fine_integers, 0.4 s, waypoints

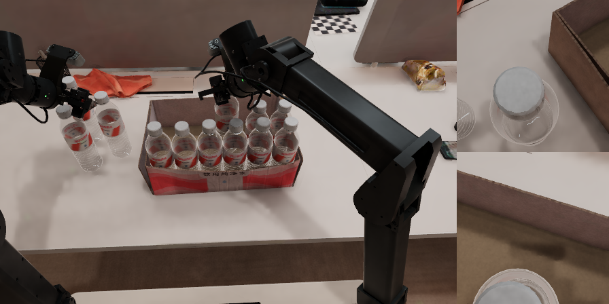R 448 -25 259, 66 24 -71, 35 -94 2, 32. L 438 312 243, 62 -32 -72, -45 -89 1, 54. Camera -119 8 714, 64 -4 -77, -5 -100 1
44753,-2531,25852,-27505,-5136,-11397,3224,43767,31189,24298,26834,-6334,10855,5401

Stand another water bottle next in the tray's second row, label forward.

44108,-3826,25809,-27263,-4925,-12076,0,43772,31190,24278,26823,-6344,10864,5468
